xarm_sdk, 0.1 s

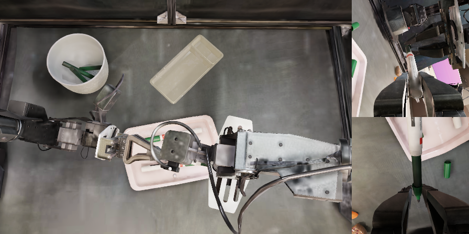R 43 -109 127, -2 -5 -100, 97 -25 0, 9. L 67 16 126, -16 -99 2, -24 6 97, 12. Camera -3 -5 703, 25 -1 -97, 1 -100 1
right.set_servo_cartesian([42.6, -109.4, 127.1, -179.9, 3.3, 75.6])
right.set_gripper_position(123)
left.set_servo_cartesian([67.2, 15.6, 126.2, 88.5, -14.5, -8.9])
left.set_gripper_position(164)

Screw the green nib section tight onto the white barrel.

right.set_servo_cartesian([45.9, -91.4, 128.2, -179.8, 3.2, 75.1])
right.set_gripper_position(0)
left.set_servo_cartesian([67.2, 15.6, 126.2, 88.6, -14.6, -9.1])
left.set_gripper_position(0)
